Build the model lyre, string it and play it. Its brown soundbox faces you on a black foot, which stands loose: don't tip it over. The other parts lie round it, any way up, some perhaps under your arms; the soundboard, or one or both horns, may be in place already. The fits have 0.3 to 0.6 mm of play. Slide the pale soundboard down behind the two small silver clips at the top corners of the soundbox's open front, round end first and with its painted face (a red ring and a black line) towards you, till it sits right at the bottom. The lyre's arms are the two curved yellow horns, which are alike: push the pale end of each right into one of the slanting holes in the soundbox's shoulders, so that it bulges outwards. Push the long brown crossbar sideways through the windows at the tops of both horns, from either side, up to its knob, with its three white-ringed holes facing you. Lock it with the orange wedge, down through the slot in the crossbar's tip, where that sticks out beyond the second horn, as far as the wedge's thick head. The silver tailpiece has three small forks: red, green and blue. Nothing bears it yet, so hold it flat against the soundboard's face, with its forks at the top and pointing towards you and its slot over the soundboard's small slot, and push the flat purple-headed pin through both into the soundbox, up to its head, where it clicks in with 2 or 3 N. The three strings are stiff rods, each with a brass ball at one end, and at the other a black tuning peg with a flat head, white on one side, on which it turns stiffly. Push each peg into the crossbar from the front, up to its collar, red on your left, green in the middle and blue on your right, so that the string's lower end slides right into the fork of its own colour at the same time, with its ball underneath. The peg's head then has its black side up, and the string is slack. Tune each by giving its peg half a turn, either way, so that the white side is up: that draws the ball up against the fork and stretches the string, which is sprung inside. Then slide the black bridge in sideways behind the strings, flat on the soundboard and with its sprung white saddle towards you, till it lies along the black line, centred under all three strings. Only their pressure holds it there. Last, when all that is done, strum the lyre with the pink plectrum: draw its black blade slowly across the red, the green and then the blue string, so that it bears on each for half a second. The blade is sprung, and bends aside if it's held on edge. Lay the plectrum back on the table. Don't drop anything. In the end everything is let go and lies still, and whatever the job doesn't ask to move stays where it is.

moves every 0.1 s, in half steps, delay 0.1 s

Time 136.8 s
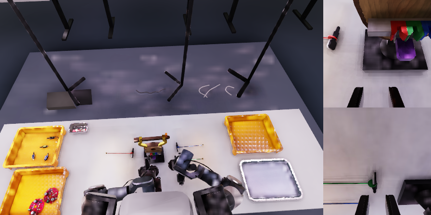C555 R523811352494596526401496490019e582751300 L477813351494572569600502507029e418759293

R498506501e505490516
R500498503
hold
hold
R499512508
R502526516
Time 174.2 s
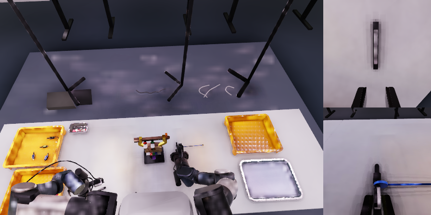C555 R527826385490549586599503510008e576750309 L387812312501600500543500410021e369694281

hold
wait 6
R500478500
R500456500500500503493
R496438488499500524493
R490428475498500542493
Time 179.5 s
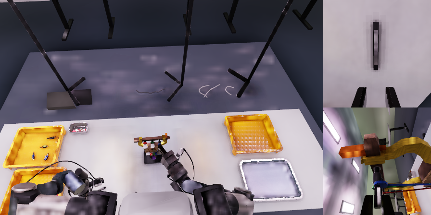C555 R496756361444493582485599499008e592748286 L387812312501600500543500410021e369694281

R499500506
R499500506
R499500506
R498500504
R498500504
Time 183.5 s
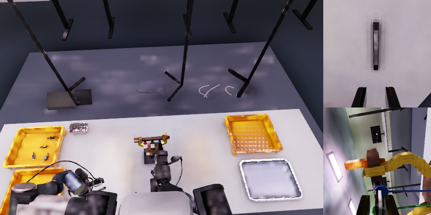C555 R496756365491499600485599499017e561763278 L387812312501600500543500410021e369694281

R502502496
hold
R500500500500500500484
R502500499500500500484
R502500499500500500493
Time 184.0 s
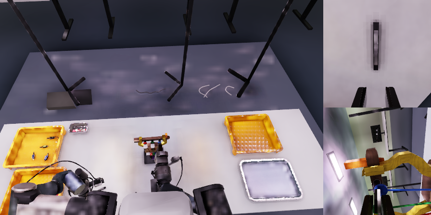C555 R496756365491499600484599500008e562763278 L387812312501600500543500410021e369694281

R500500500500500500493
R500500500500500500493
R500500500502500486493
R500500500503500472493
R500500500504500453493e509498524
R500500503505502439493e509496531
R498500504509502424493
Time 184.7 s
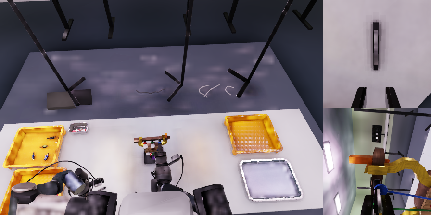C555 R496756364491499600513599502008e563762280 L387812312501600500543500410021e369694281

R498500504510500413493
R500498503509500411493
R500498503507502410493
R500498503510502410493
R500498503509500411493
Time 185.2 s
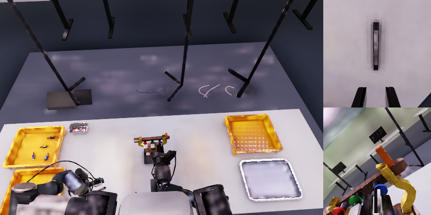C555 R496756365491499600583556508008e564762286 L387812312501600500543500410021e369694281

R500498503509500408493
R498498501509500411493
R498498501509500411493
R498498501510500410493
R497498500510500410493
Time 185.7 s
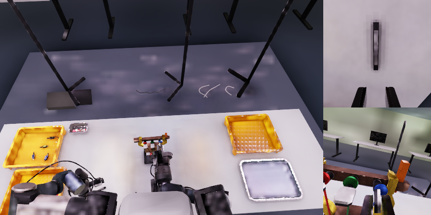C555 R496756365490499600595471509008e566760291 L387812312501600500543500410021e369694281

R497498500510502410493
R497498500509502411493
R497498500507500410493e503488536
R497498500507500423493e503488533
R497498500507500435493
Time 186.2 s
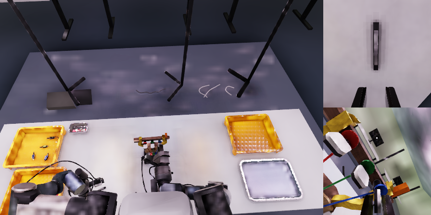C555 R496756365491499600540408502008e566759297 L387812312501600500543500410021e369694281

R497500500505500452493
R497500502503498469493
R497500502500498484493
hold
R497500500500500500514
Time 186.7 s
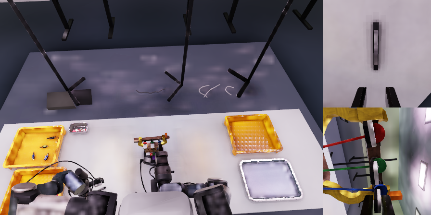C555 R496756365491498600508400499008e567757300 L387812312501600500543500410021e369694281

R497500500500500500510
R497500500500500500506
hold
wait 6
L501514502
L501530502498500501500
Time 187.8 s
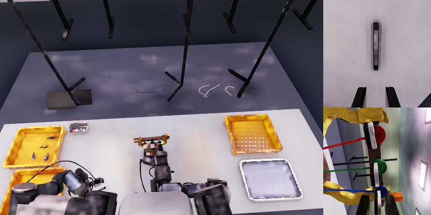C555 R496756365491499600508400499017e566757300 L387813312501600500543500410021e369696280

L500544500497500502500
L501550502
L502544499
L500536497
L499526498
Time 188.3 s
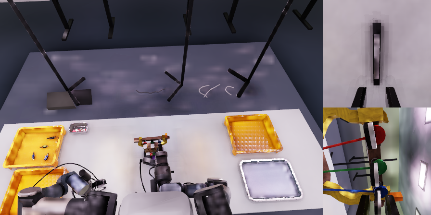C555 R496756365491499600508400499017e566757300 L388823313500600499543499410021e370707279

L499520498
L499514498
L499512498
L499506498
hold
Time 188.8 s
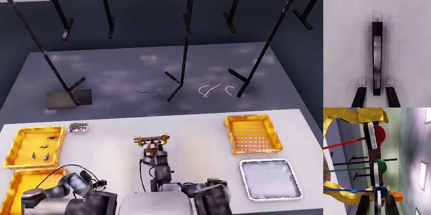C555 R496756365491499600508400499017e566757300 L388827313500600499543499410021e371711279

L499502498500500503478
L500502497500500503478
L504500499500500500491
L504500499499500498491
L500500500500500500491
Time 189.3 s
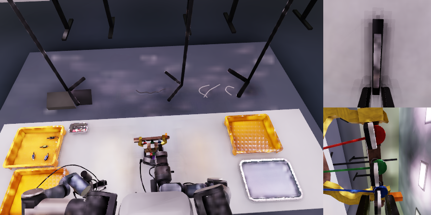C555 R496756365491499600508400499017e566757300 L388827312499600499543499410009e371711279

hold
hold
hold
hold
R514500486 L500480497
R527500473 L500460500
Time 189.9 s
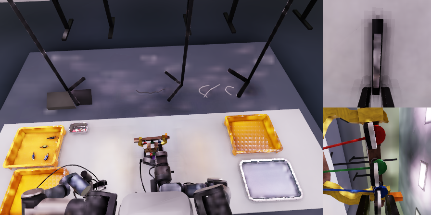C555 R496756364490498600508400499017e567757300 L388827312499600499543500410009e371710278

R530504471 L503458508517504505491
R524502476 L510464510530506509491
R514502486 L527470504531508506491
R505502496 L533472512531508506491
L550470524536508510491
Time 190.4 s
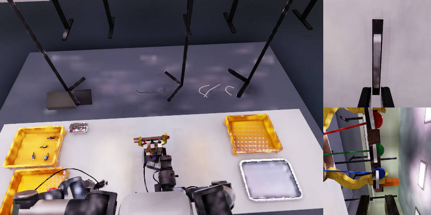C555 R501756359490498600508400499017e572757297 L391817316494598520539521410009e370703274

L566466532539508510491
Re503502488 L588464543543508509491
Re503504488 L597462551546508509491
L604466553545508508491
L602468554540508509491
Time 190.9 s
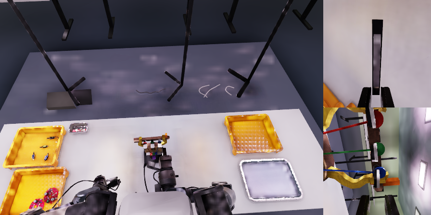C555 R502756359491499600508400499017e572757296 L410808327487581557527559424009e375719262

L604468560540508509491
L604470563542508508491
L600474564543506509491
L598474565544508511491
L594476566546510512491
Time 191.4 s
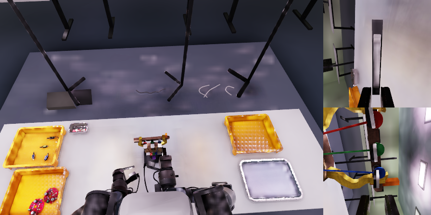C555 R502756359491499600508400499017e572757296 L437799344485550585515586452009e394746257

L588478565546510512491
L570484559544510511491
L552488553542510510491
L530492540534506511491
L516494533527506509491
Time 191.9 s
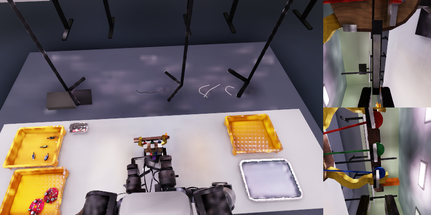C555 R502756359491499600508400499017e572757296 L454794358490511599504599489009e410759265

L505498529518504506491
L501498530508502504491
L502498519
L501498507
hold
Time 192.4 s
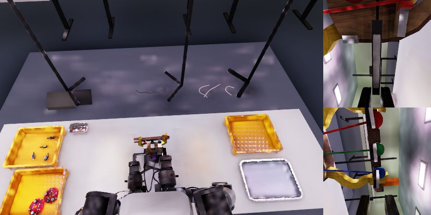C555 R502756359491499600508400499017e572757296 L456794364492500600500600500009e414760272

hold
L502500506497500500491
L504500512494500499491
L506498513
L507498512496500498491
L508500507
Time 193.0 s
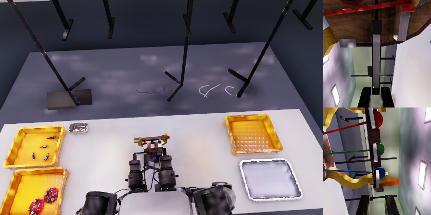C555 R502756359491499600508400499017e572757296 L456794366492503600500600497009e414761272

L511496504
L512498503
L514498502
L514498502
L514500502
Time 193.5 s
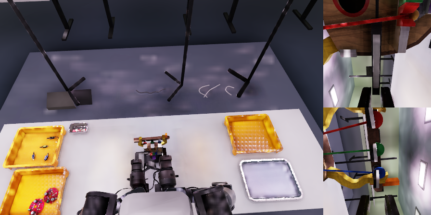C555 R502756359491499600508400499017e572757296 L459794367492504600501600496009e416761273

L512500503
L514498502
L514498502
L514500502
L514500502
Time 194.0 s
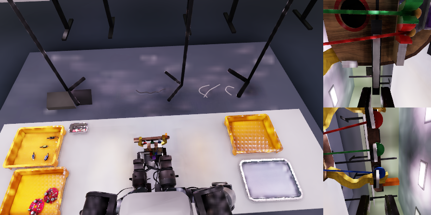C555 R502756359491499600508400499017e572757296 L463794367492504600501600496009e419762273

L517498502
L520498502
L520498502
L518498501
L518498501
